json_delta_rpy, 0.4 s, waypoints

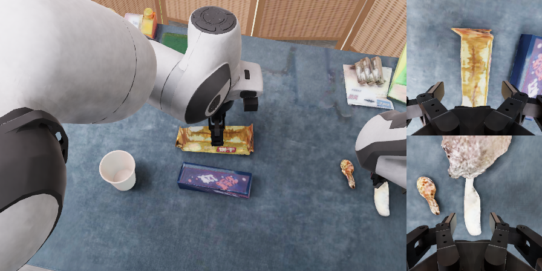R 439 -395 59, 0 -2 -100, -6 -100 2, 50. L 503 2 80, 0 -4 -100, -98 -20 0, 85. Camera 99 -42 823, 45 8 -89, 18 -98 0

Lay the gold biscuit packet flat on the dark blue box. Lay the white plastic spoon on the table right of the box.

{"right": {"position": {"x": -1.9, "y": 1.2, "z": -39.5}, "rotation": {"roll": 1.3, "pitch": -0.1, "yaw": 2.2}}, "left": {"position": {"x": 1.1, "y": 1.9, "z": -67.8}, "rotation": {"roll": 2.6, "pitch": 0.0, "yaw": 0.2}, "grip": 0.99}}
